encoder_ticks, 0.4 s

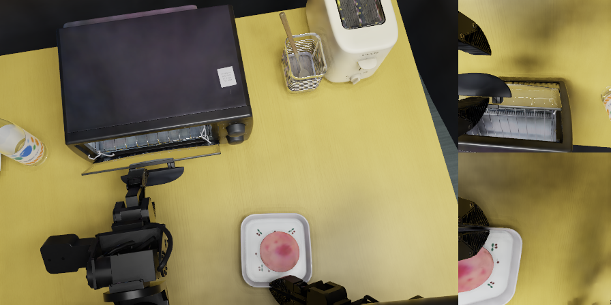R joints 32 -38 47 -114 36 22 9, 101 -31 24, 36 53 -77, 93 -16 33, 4. L joints 28 23 -23 -132 93 -29 58, 320 185 160, 57 -2 -82, 82 -3 57, 56. Camera 162 57 977, 24 -5 -97, -19 -98 0
2415,1615,2578,750,2461,2295,2151,4,2366,2305,1782,552,3106,1713,2711,56

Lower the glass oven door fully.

2415,1615,2576,750,2460,2294,2152,0,2356,2362,1867,544,3204,1740,2708,55
